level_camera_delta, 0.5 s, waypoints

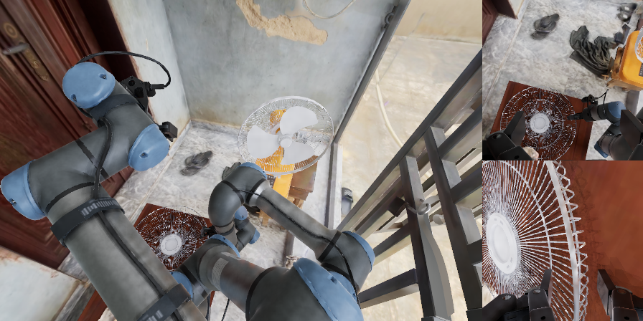R -197 1270 484, -65 75 -11, 74 66 12, 44. L -247 486 477, 1 88 47, 100 -2 2, 88. Camera 1153, 0 77 63, 100 0 0

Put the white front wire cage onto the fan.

R498503500500500500501
